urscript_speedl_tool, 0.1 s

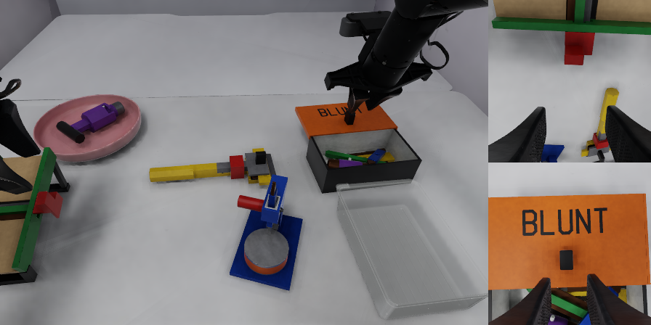R 204 310 497, -5 92 38, 99 -1 16, 26. L -260 265 283, 21 94 28, -16 -24 96, 45. Camera 427, 0 67 74, 100 0 0

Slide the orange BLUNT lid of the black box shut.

speedl(in_tool([0.000, 0.000, 0.000, 0.00, 0.00, 0.00]), a=5) # right
rq_move(186) # right
speedl(in_tool([0.000, 0.000, 0.000, 0.00, 0.00, 0.00]), a=5) # left
rq_move(139) # left
